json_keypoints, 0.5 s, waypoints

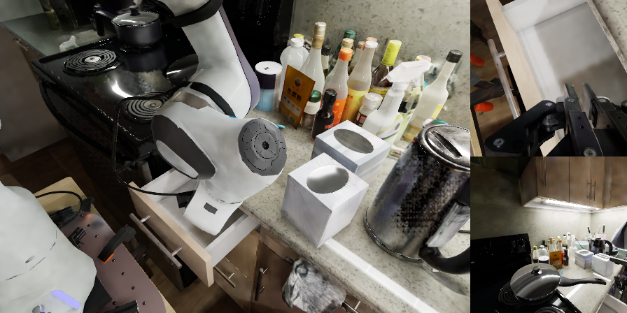R 299 -59 27, 7 53 -84, 92 -35 -15, 13. Camera 73 -393 534, 52 52 -68, 71 -71 0
{"arm": {"points": [291.0, -122.8, 128.5, 283.8, -52.9, 29.8, 314.4, -64.5, 24.9]}}

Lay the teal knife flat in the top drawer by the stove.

{"arm": {"points": [382.1, -84.7, 165.7, 375.2, -42.8, 52.3, 401.7, -24.7, 62.3]}}
